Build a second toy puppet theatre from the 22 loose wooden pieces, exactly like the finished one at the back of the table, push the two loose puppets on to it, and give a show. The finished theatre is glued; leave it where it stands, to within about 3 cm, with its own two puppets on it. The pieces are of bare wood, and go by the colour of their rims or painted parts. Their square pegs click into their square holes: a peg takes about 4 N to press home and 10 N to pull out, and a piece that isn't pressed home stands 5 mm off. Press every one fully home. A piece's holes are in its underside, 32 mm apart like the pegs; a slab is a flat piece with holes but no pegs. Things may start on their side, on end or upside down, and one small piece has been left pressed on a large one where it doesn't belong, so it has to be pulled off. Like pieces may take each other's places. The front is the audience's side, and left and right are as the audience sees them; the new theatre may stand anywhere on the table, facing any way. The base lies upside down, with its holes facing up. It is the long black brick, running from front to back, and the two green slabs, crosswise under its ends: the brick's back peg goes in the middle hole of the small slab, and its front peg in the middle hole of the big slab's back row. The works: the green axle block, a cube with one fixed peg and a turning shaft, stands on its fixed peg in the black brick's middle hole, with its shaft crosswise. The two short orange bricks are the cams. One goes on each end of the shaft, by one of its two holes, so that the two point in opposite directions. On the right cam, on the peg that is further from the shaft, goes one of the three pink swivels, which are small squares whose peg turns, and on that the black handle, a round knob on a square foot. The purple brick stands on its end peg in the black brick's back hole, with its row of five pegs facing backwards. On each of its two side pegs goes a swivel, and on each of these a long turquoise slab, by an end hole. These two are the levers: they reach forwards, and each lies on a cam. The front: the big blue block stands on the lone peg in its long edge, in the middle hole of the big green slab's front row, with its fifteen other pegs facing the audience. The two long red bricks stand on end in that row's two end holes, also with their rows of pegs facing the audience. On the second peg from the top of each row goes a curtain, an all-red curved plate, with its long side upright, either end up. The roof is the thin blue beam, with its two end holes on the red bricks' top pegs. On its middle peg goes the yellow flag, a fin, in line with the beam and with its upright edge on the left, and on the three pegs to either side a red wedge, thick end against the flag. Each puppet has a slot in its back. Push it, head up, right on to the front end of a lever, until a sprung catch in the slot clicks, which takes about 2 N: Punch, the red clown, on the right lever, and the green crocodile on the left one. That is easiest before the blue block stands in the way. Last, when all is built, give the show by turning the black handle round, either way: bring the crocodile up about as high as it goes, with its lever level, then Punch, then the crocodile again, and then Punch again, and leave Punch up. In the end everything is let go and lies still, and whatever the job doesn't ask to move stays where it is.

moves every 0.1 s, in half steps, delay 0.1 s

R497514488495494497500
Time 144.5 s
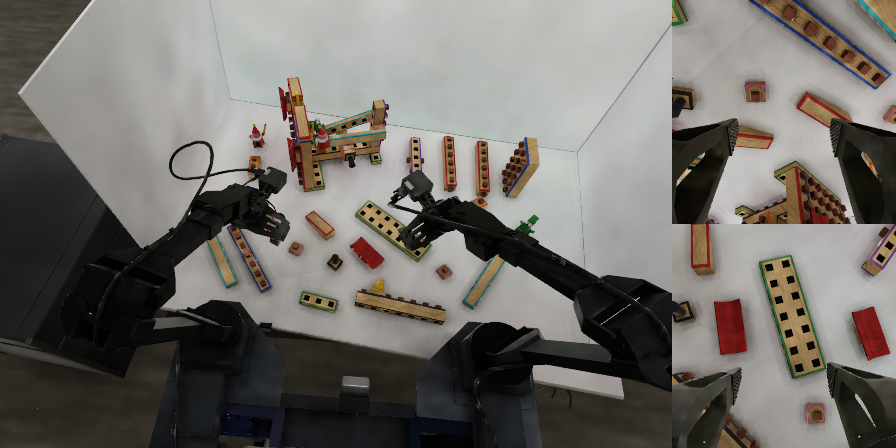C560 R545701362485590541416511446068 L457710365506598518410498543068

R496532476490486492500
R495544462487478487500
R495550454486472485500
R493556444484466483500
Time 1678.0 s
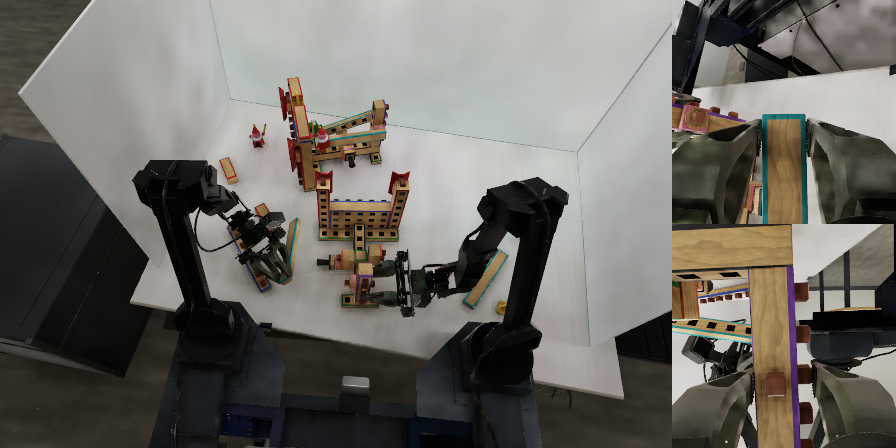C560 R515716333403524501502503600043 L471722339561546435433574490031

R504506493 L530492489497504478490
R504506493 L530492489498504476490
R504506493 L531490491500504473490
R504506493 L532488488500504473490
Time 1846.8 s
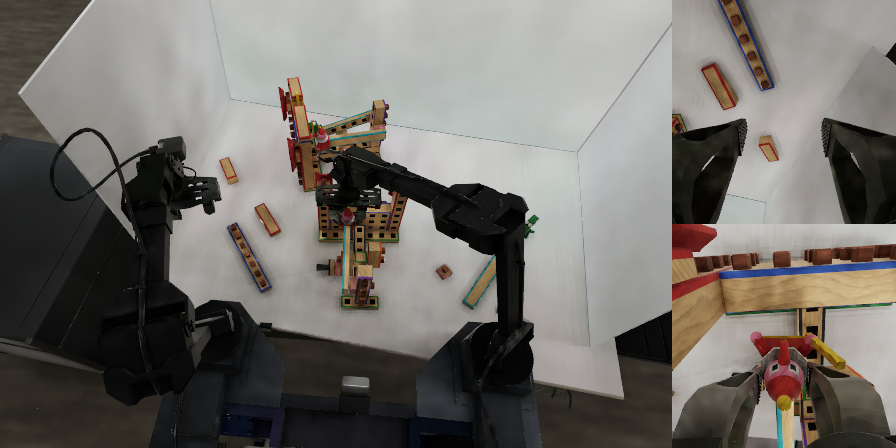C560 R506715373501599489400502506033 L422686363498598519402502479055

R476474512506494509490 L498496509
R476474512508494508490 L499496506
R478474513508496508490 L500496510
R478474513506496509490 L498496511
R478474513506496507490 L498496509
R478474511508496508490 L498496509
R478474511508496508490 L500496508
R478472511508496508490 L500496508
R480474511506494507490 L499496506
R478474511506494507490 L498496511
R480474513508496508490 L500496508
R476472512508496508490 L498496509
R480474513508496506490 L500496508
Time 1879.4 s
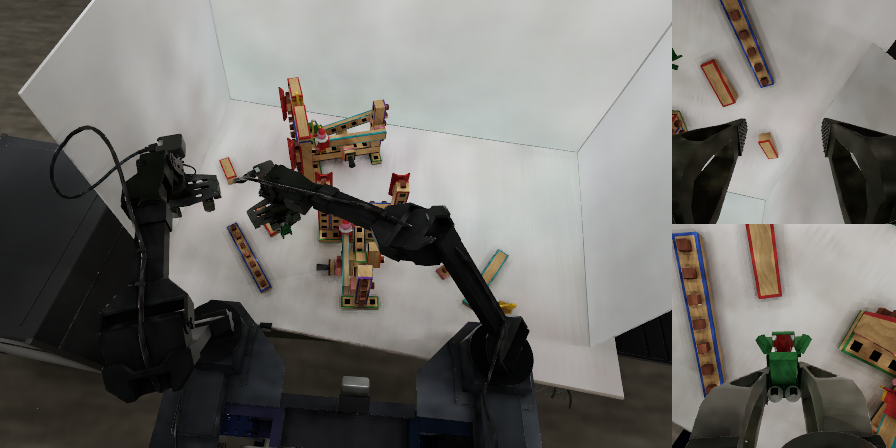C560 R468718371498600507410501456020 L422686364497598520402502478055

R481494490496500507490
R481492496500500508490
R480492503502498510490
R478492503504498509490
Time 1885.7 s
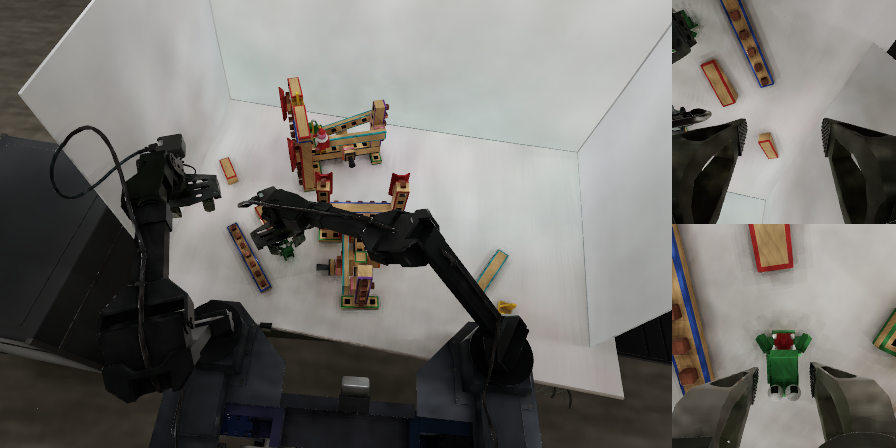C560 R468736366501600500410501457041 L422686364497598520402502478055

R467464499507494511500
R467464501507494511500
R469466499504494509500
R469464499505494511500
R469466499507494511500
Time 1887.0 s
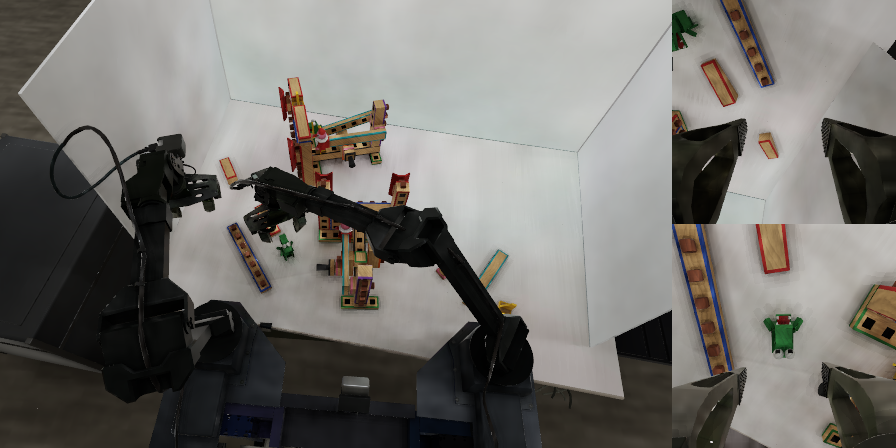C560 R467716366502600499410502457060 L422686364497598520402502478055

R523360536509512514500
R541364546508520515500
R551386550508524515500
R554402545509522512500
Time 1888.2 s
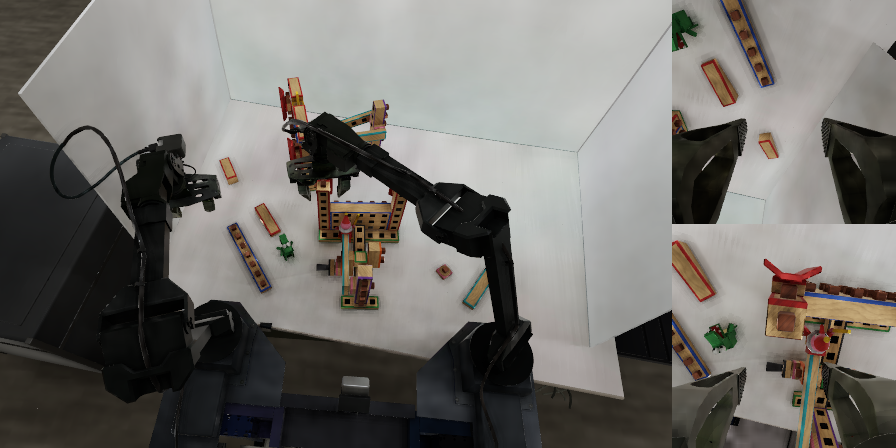C560 R493693379501600499401501489061 L422686364498598520402502478055

R538442522511514510500
R543442519511514510500
R548444513511518510500
R562442512511522510500
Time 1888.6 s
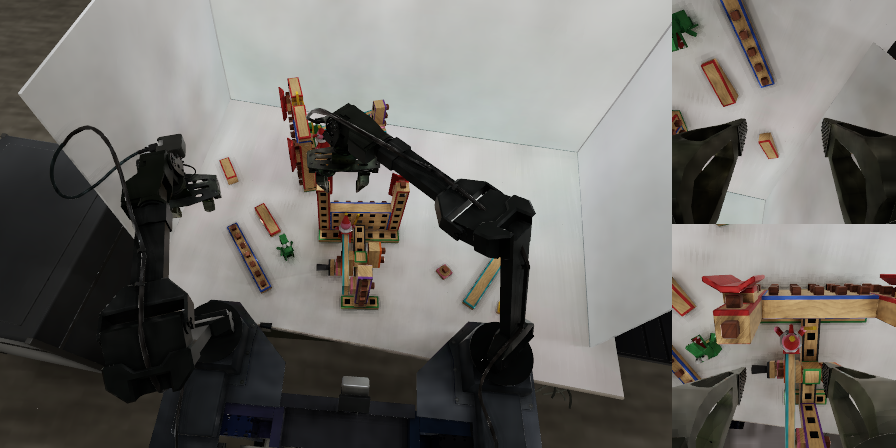C560 R504690381501600499400501502061 L422686364498598520402502478055

R545446516511516510500
R546452512511516510500
R552454504510518508500
R563452506510524508500
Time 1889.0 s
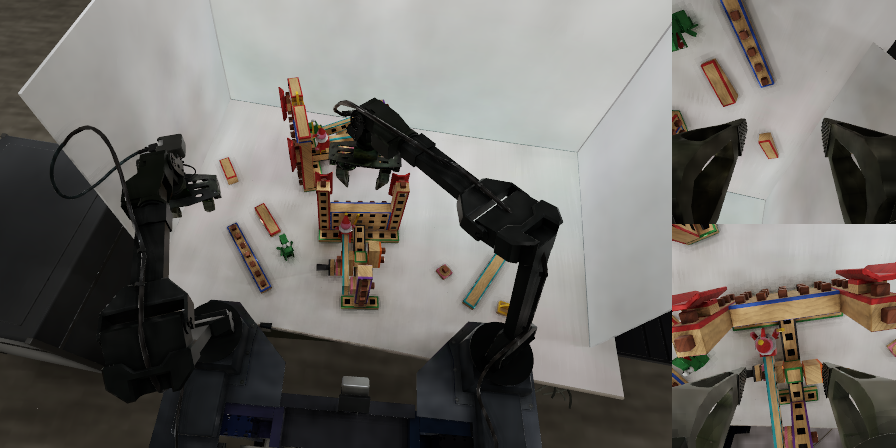C560 R515687382501600499401501515061 L422686364497598520402502478055

R543456508510516508500
R544462504510516508500
R552460496510520508500
R567460497510524508500
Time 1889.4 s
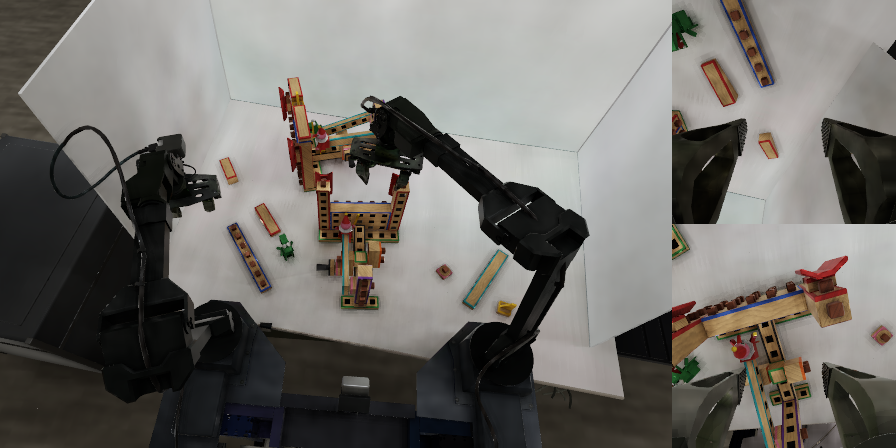C560 R526685381500600499404501529061 L422686364497598520402502478055

R546464504510516508500
R545466500510518506500
R549470489510520506500
R561468488510524506500
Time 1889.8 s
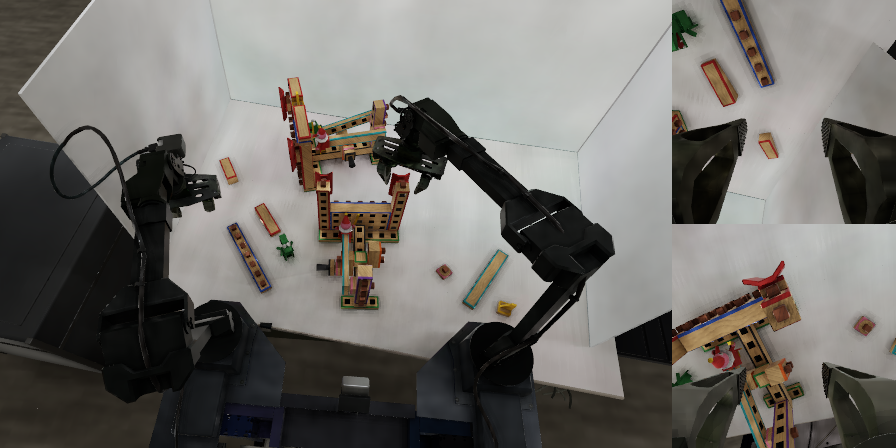C560 R537684378500600499409500542061 L422686364497598520402502478055

R568476484510528506500
R567482480510528506500
R563484479509526504500
R559494478509526504500
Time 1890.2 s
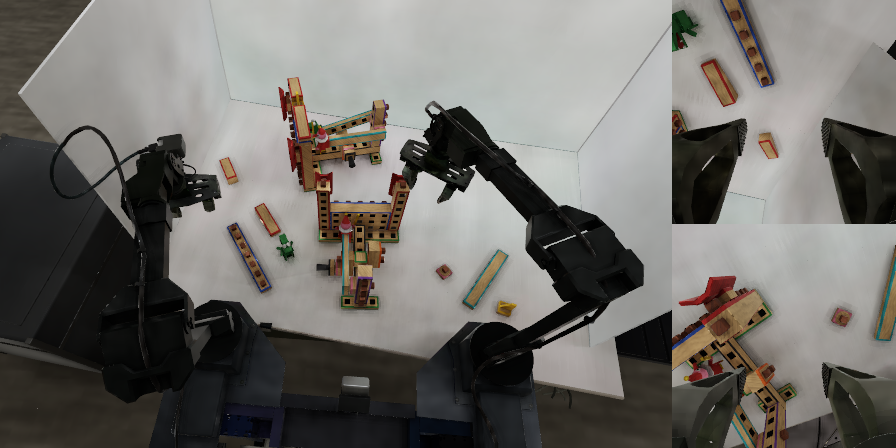C560 R550684373500600499419500558061 L422686364497598520402502478055

R558500476511528504500
R554506477509526504500
R547516481509524504500
R543530482509524504500
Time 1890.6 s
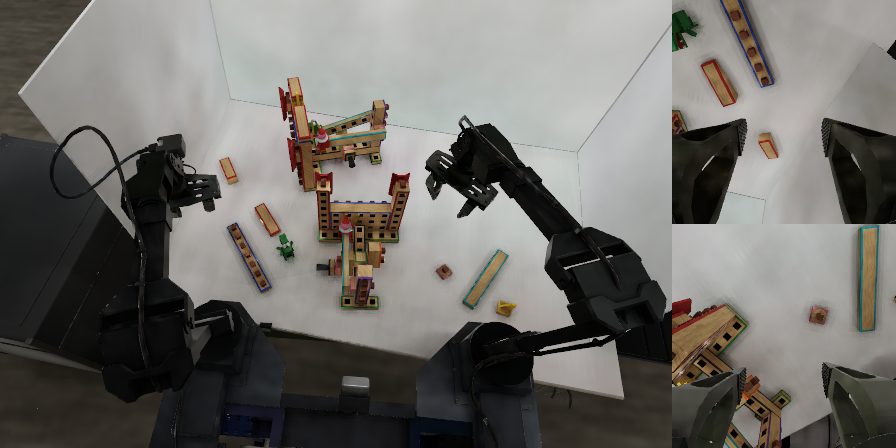C560 R562687367499600500431500572061 L422686364497598520402502478055

R541540480509524502500
R525520494509514502500
R515530505509506502500
R508548508507504503500
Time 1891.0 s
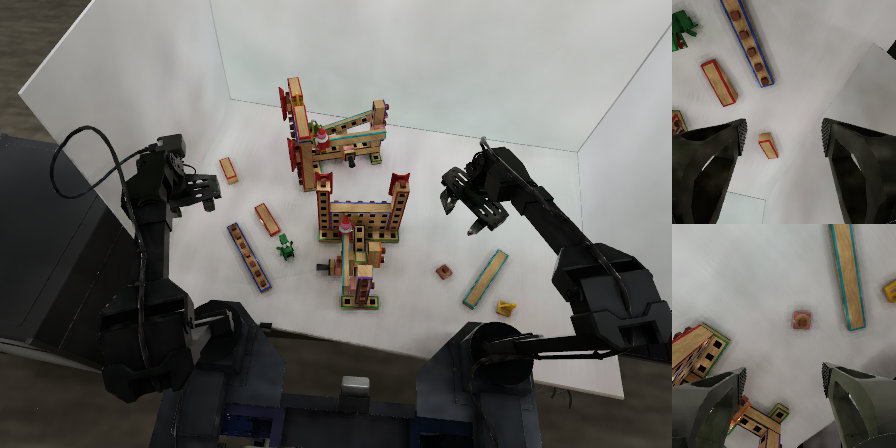C560 R569695362499600500442499581061 L422686364497598520402502478055

R510562508506506501500
R505544511506504501500
R503548514506502501500
R499558515506500501500
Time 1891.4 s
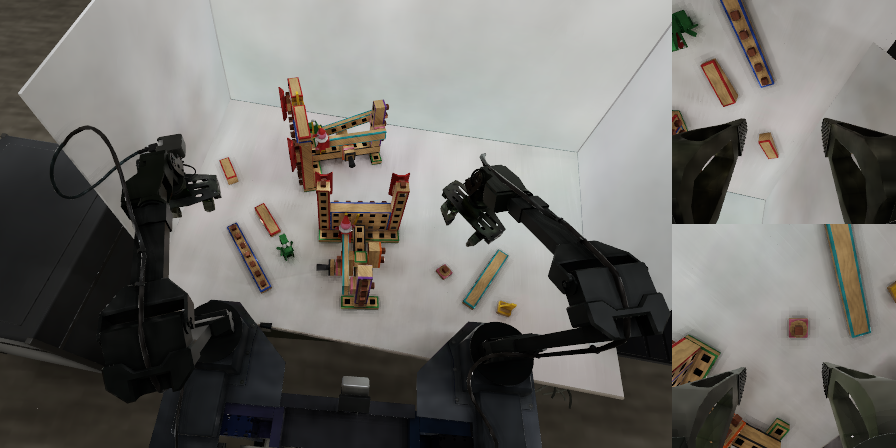C560 R571706361499600500445499584061 L422686364497598520402502478055

R499570515506498501500
R495548515506496501500
R496548511508496500500
R497550507506496501500
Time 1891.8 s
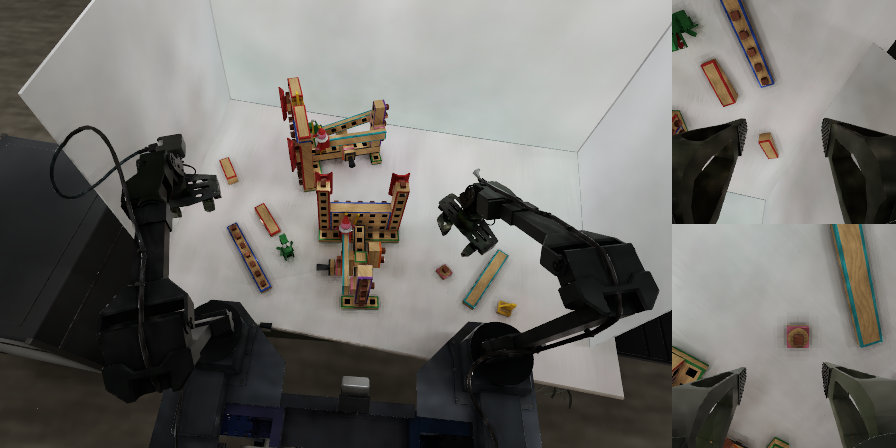C560 R571717360500600500446500584061 L422686364497598520402502478055

R497552507506498501500
R496542509507498503500
R495526514507498503500
R495520515506496501500
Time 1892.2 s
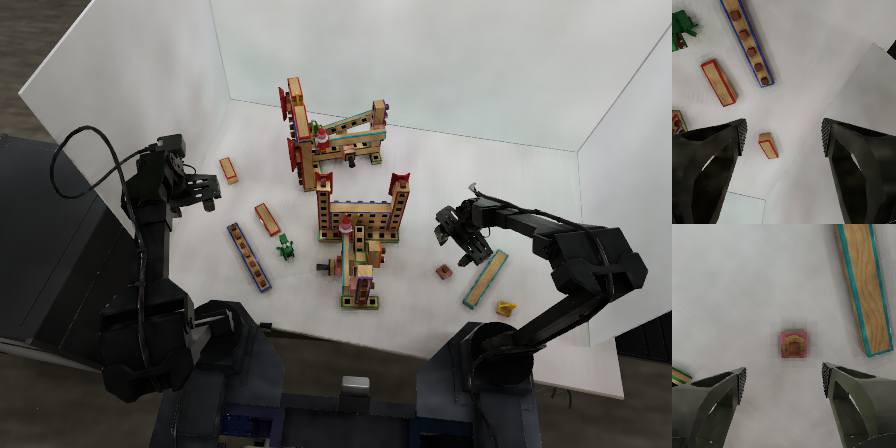C560 R572727358500600501447499585061 L422686364497598520402502478055

R498518517506496501500
R496518517506496501500
R496514517506496501500
R495512515506498501500
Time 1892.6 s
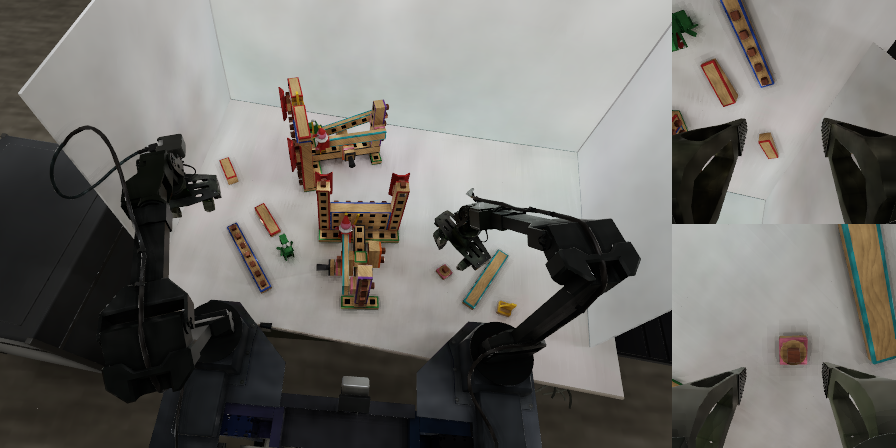C560 R572731358500600501446499584061 L422686364497598520402502478055

R494510518506496501500
R496510517506496501500
R496508517506496501500
R494502520506496501500
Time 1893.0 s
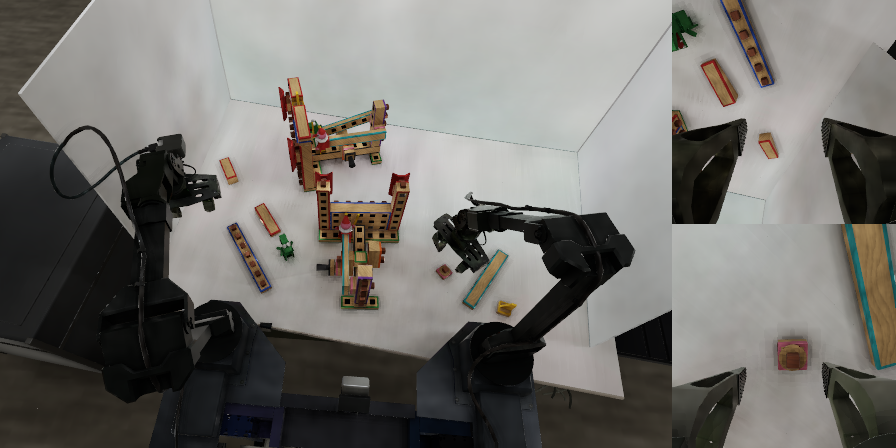C560 R572734357500600501446499584061 L422686364497598520402502478055

R494498520504496501500
R492494518506496501500
R494494518506496501500
R494494520506498501500
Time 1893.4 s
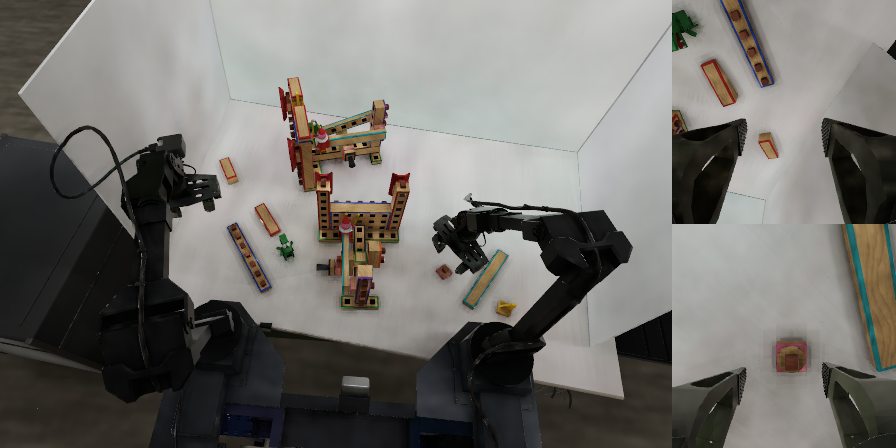C560 R572735357500600501446499584061 L422686364497598520402502478055

R495492522507498503500
R494494518506496501500
R494494518506496501500
R494494518504496501500
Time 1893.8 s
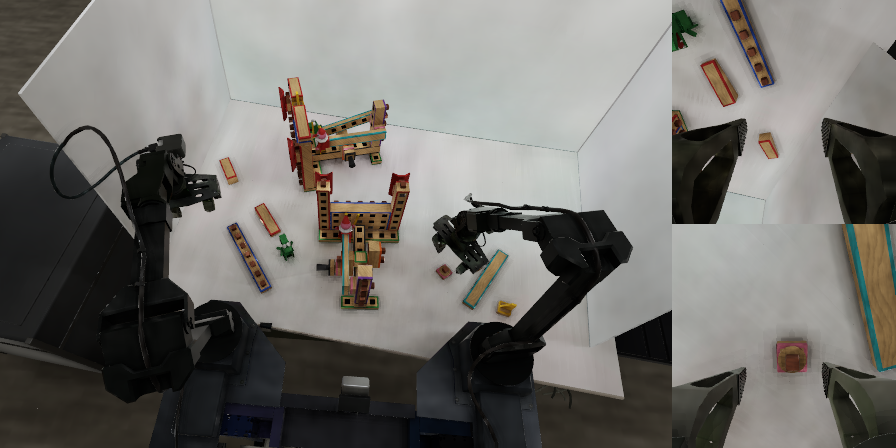C560 R572735357500600501447499585061 L422686364497598520402502478055

R495492522507498503500
R494492520507496503500
R495494522506496501500
R494492520506496501500
R494492520506496501500
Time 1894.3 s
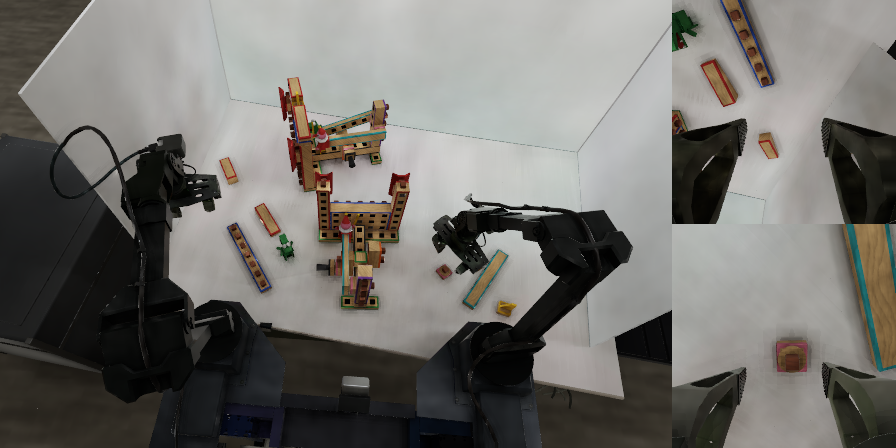C560 R572735357500600501446499584061 L422686364497598520402502478055

R494494518506496501500
R495492522506496501500
R494492520506496501500
R494492520506496501500
R494494520506496501500
R494494518506498501500
R494492520506498501500
R492492518507498503500
R494492520506496501500
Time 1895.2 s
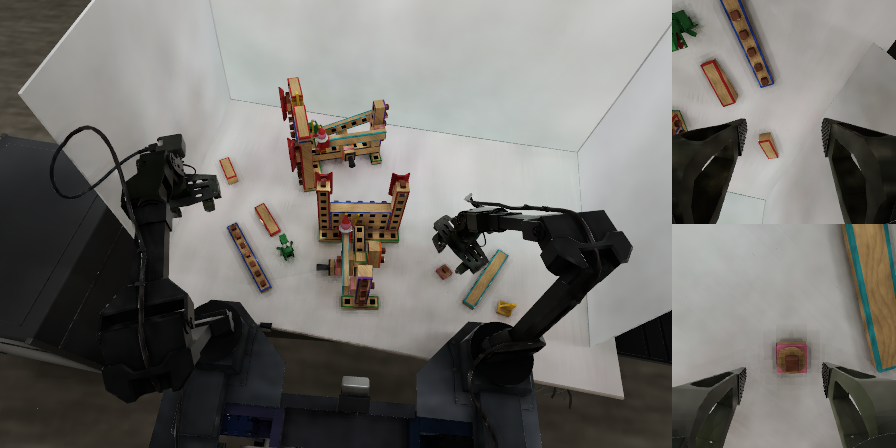C560 R572735357500600501447499585061 L422686364497598520402502478055

R494492520506496501500
R492492520506496501500
R493502512505496503500
R491510506503496503500
R491518504503496503500
R490520502503494503500
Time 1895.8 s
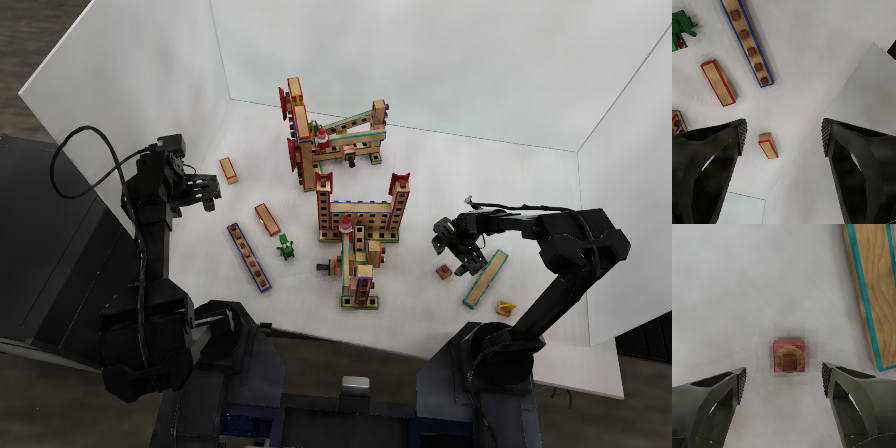C560 R572737356499600500447500585061 L422686364497598520402502478055

R491522506505494503500
R493522512504496501500
R493514516506496501500
R494510518506496501500
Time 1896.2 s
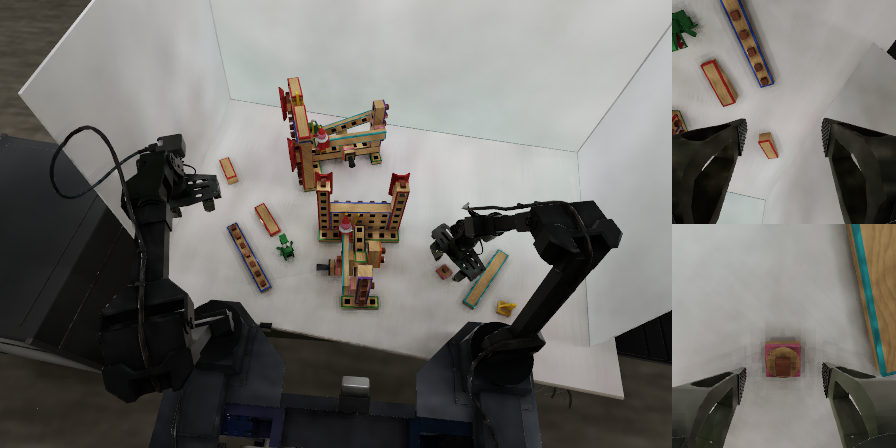C560 R571741354499600499446500584061 L422686364497598520402502478055

R494510518506498501500
R494512520506498501500
R494510518506496501500
R493510516506496501500
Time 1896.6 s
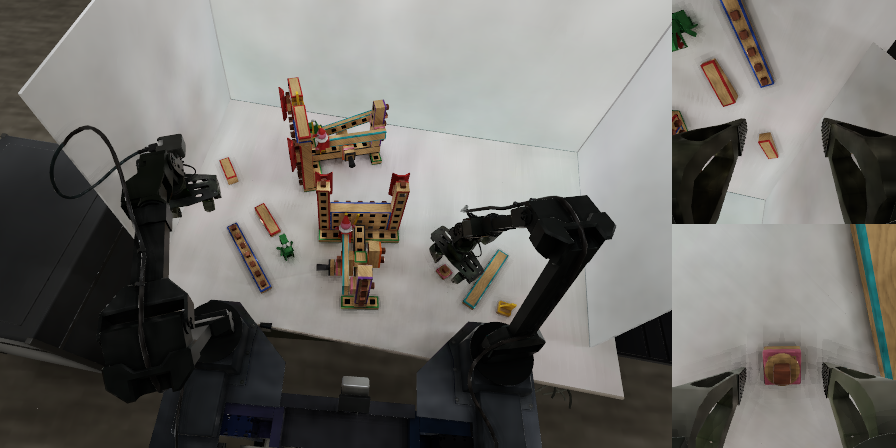C560 R572744354499600499446500584061 L422686364497598520402502478055

R495510515504496501500
R494504518506498501500
R494500518506498501500
R494498518506496501500
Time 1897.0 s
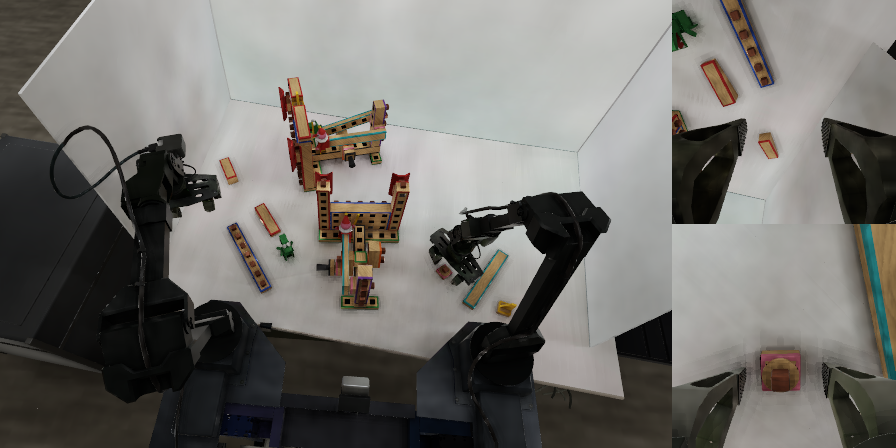C560 R572746354499600499447500585061 L422686364497598520402502478055

R491496516504496501500
R491496516504496501500
R493496516504494501500
R492496518504496501500
R492494520507496503500
R492494520507496503500
R492496520506496501500
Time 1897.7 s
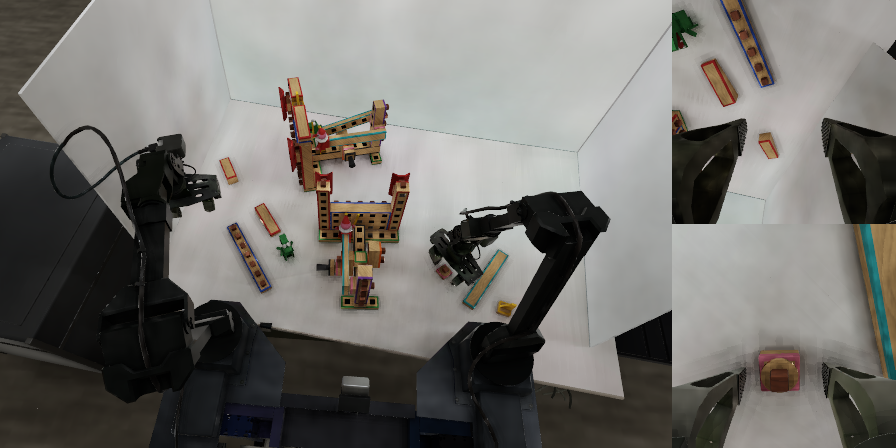C560 R572746354499600499447500585061 L422686364497598520402502478055

R494494520506496501500
R494494520506496501500
R494496518506496501500
R494494520506496501500
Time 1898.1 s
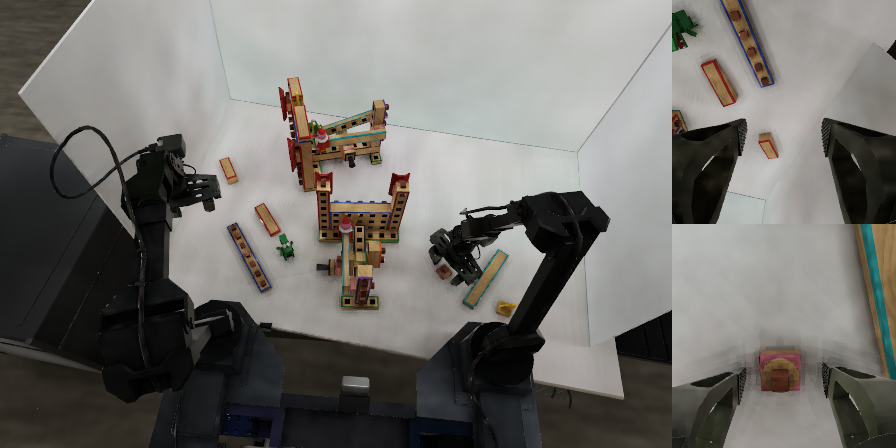C560 R572746354499600499447500585061 L422686364497598520402502478055

R492494520506496501500
R494494518506496501500
R492494518506496501500
R492494520507496503500
R492496518504496501500
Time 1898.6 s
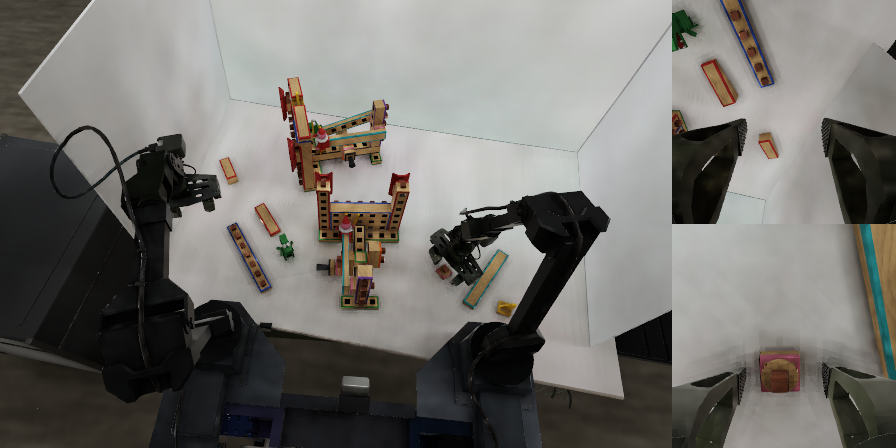C560 R572746354499600499447500585061 L422686364497598520402502478055

R494494518506496501500
R492494520506496501500
R494494518506496501500
R492494520507496503500
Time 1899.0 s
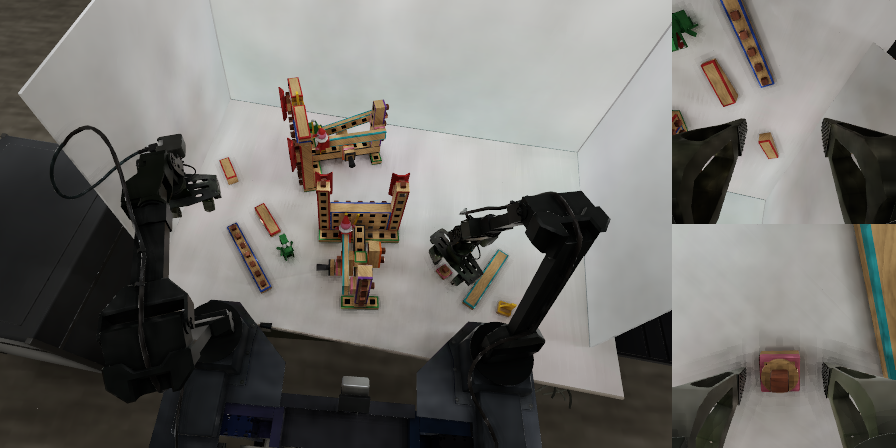C560 R572747354499600499446500584061 L422686364497598520402502478055

R492496520504496501500
R492494520506496501500
R492494520506496501500
R493494522506496501460
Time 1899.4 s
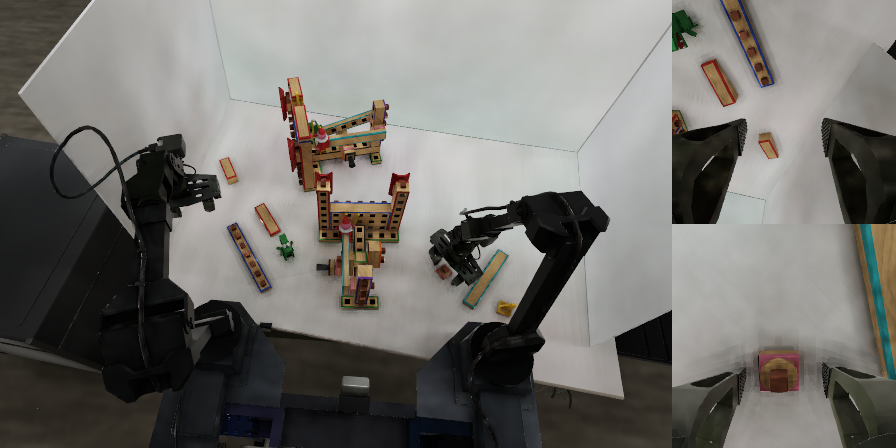C560 R572747354499600499446500584061 L422686364497598520402502478055

R494494520507498503460
R492494520507498503460
R493494522506496501470
R494494520506496501470
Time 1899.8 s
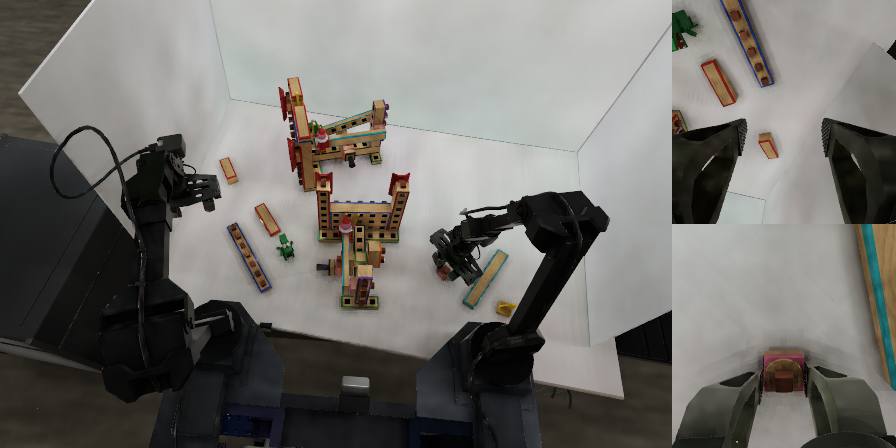C560 R572747354499600499447500584030 L422686364497598520402502478055

R492494520506496501470
R493494522506496501490
R493494522506496501490
R493494522507496503490
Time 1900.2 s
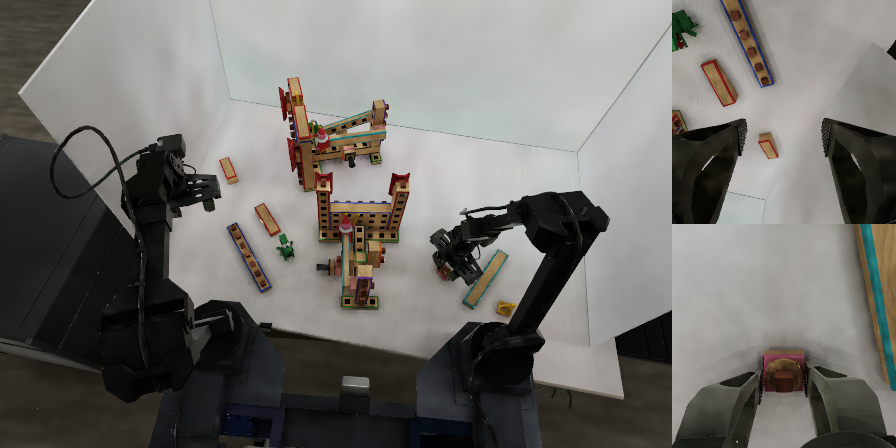C560 R572747354499600499446500584030 L422686364497598520402502478055

R494494520506496501490
R494494520506498501490
R494494518506496501490
R493494522507496503490
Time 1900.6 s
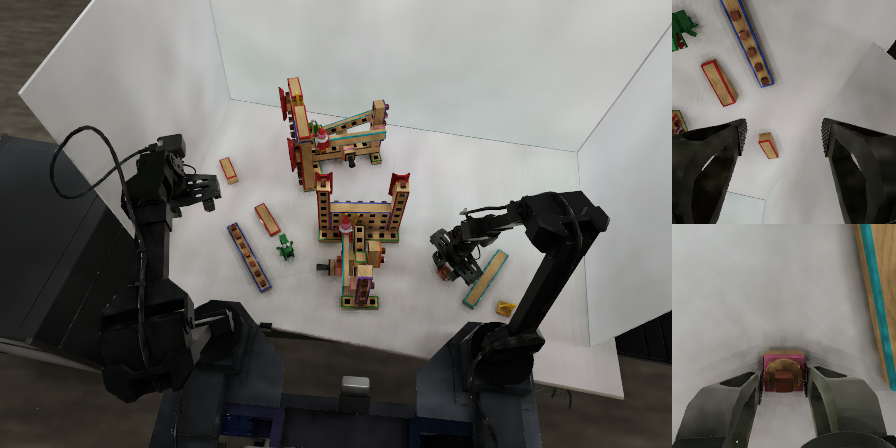C560 R572747354499600499446500584030 L422686364497598520402502478055

R492494520507496503490
R492494520506496501490
R495494522506496501490
R494494520506496501490
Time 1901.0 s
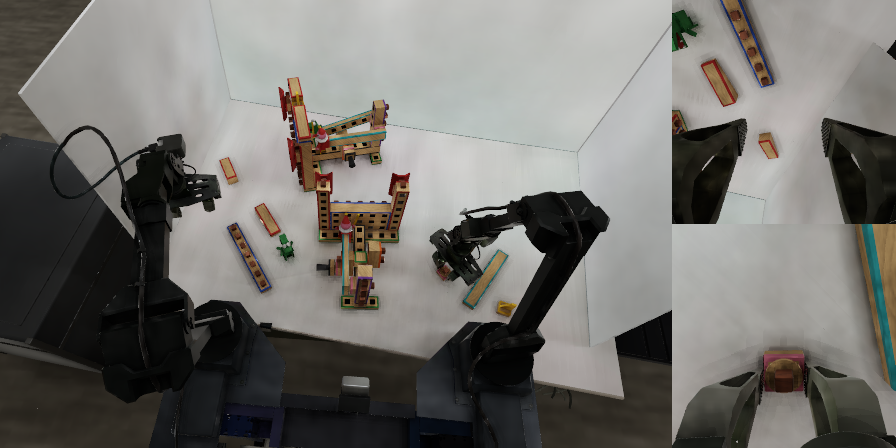C560 R572747354499600499446500584030 L422686364497598520402502478055

R494494520506496501490
R493494522506496501490
R494494520506498501490
R494494520506498501490
R493494522506496501490
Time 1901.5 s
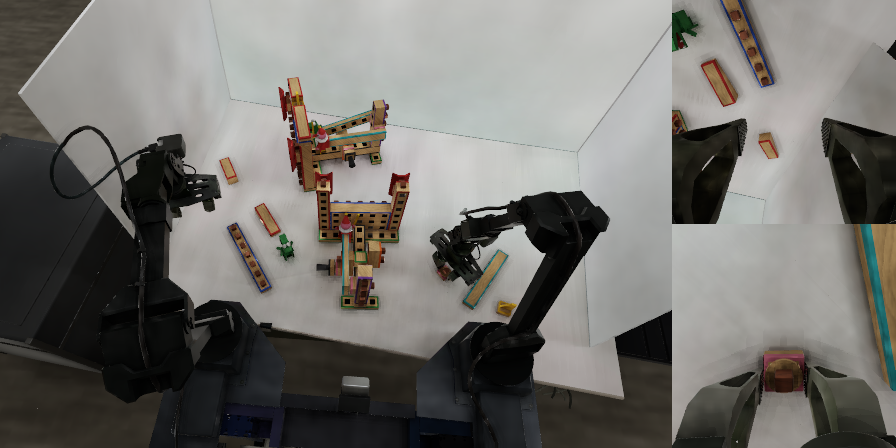C560 R572747354499600499446500584030 L422686364497598520402502478055

R493494522506496501490
R492494520506496501490
R492494520507496503490
R493494522507496503490
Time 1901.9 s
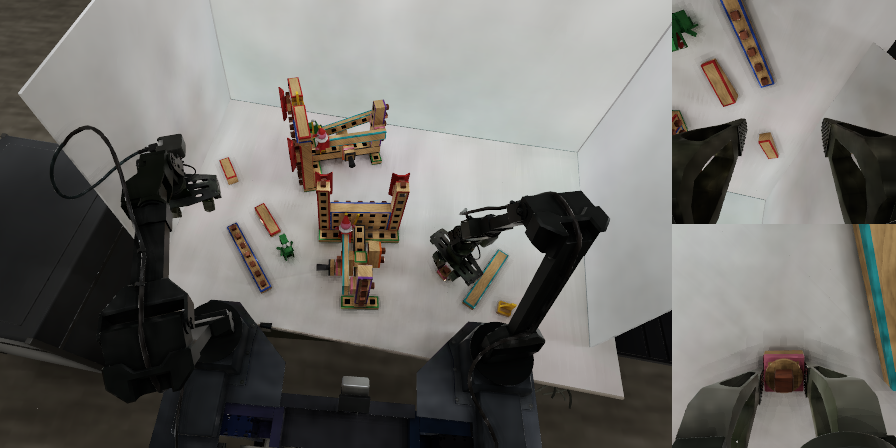C560 R572747354499600499447500585030 L422686364497598520402502478055

R492494520506496501490
R492494520506496501490
R494494520506496501490
R492494520506496501490
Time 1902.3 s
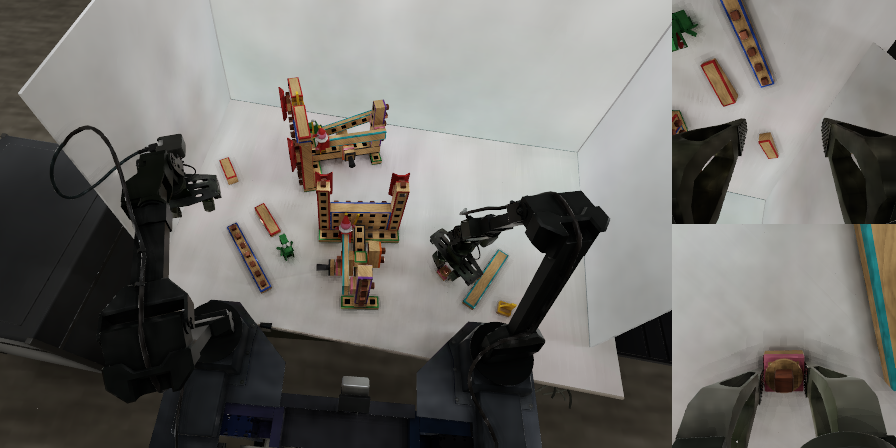C560 R572747354499600499447500584030 L422685364497598520402502478055

R494494518506496501490
R493482522507496503490 L512504499499496496513
R493470522507496503490 L523508503501492494513
R492460527509496502490 L534510504502490491507
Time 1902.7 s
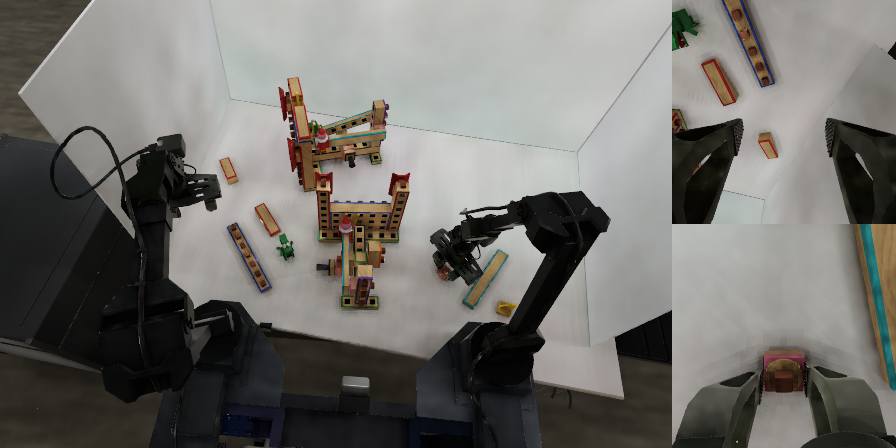C560 R572746354499600499446500584030 L423686365498598520403503476064

R492466529509496502490 L528512504500494492500
R491464533509496502490 L525510500500494492500
R492462535509496502490 L525512500498492492500
R491456539511494502490 L527512502498492492500
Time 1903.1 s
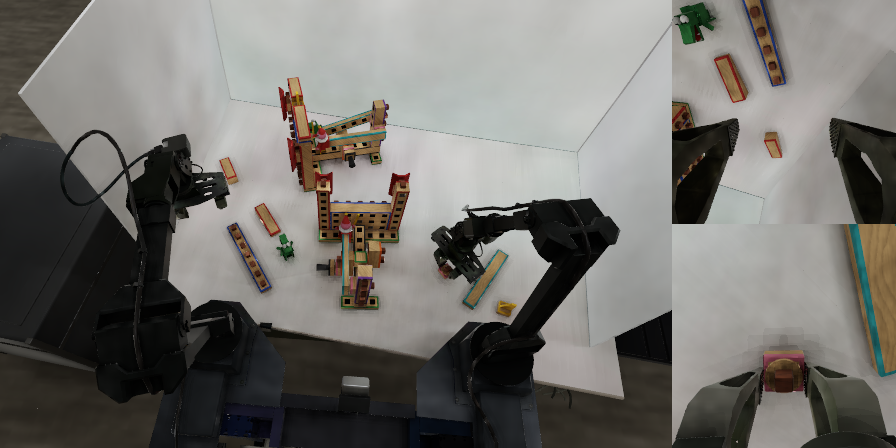C560 R571742353498600498446501584030 L427687366501598522404507472067

R491454541511496502490 L531512501498492492500
R491454541511496502490 L529512501498490492500
R489454542511496502490 L529512501500492492500
R489456540511496502490 L525514500498492492500
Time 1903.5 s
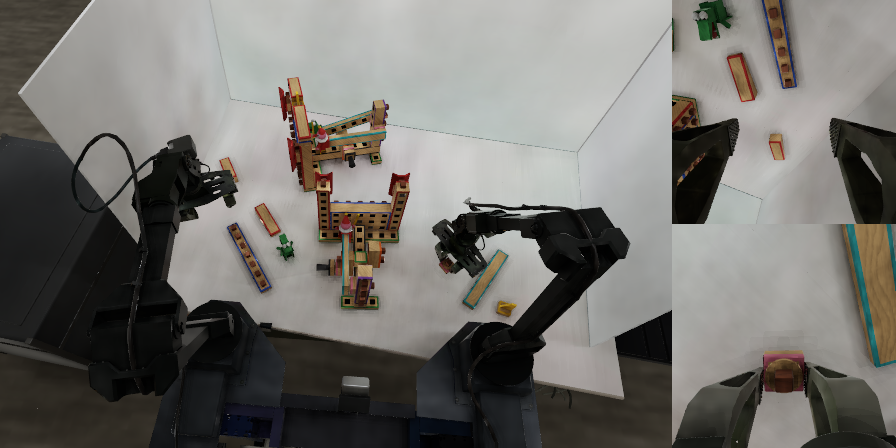C560 R571736355498600498446500584030 L432688366504597522407512466067

R489454542511496502490 L527510500498492492500
R490454543511496502490 L526510498496492493500
R491454541509494502490 L526510498498492492500
R488450544511494502490 L528512498498492492500
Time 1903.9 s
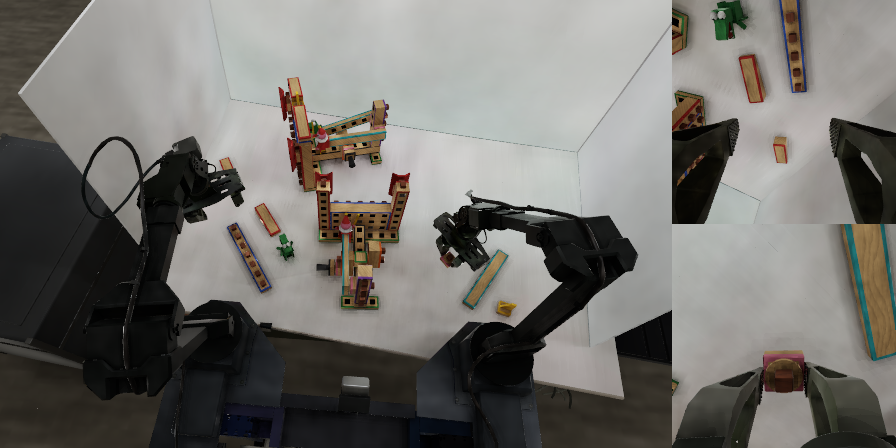C560 R571731357498600498446500584030 L436688367507597523409515462067

R489450542511496502490 L526510498498492492500
R489450540511496502490 L526508498498492492500
R491450539511494502490 L526512498496492493500
R489450542511494502490 L526512496496492493500
